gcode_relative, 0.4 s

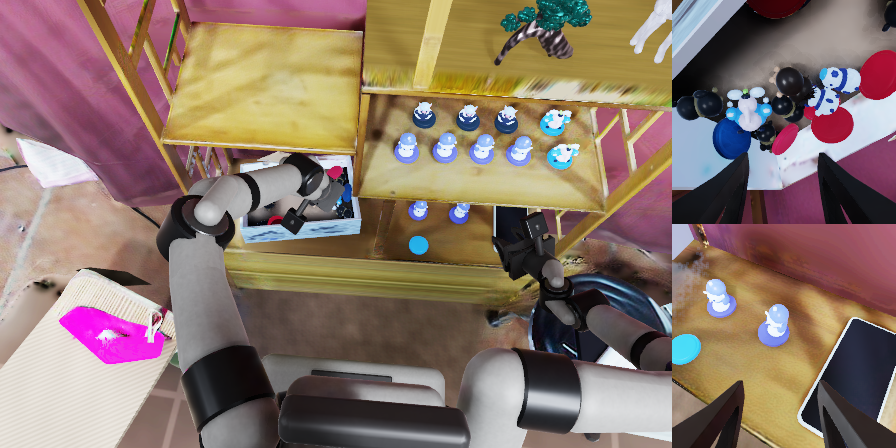R 417 -307 122, 74 41 -53, 49 -87 0, 47. L 516 99 98, 41 -1 -91, 48 85 21, 43. Camera -28 40 1135, 41 1 -91, 6 -100 1

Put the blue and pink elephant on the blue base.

T1 G91 G1 X0.0 Y0.0 Z0.0 A0.0 B0.0 C0.0 S47.0
T2 G91 G1 X-2.0 Y1.3 Z-1.1 A-3.2 B3.4 C15.7 S44.1
